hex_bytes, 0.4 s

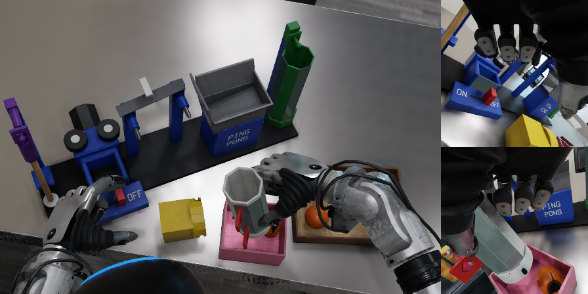R 117 724 283, -60 63 -48, 53 -13 -84, 46, tips 8 -74 140, 8 -138 138, 15 -88 86, 26 -93 78, 38 -100 70. L -68 746 275, 86 44 25, -23 -10 97, 66, tips -3 64 132, -3 153 131, 11 95 81, 26 99 78, 41 103 69. Camera 865, 8 89 46, 100 -9 0

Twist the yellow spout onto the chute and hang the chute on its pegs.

800800800800800800FFF80080080080080080080080080080080080080080080082C80B97990297D8043A9800800800800800800800800800800800800800800800
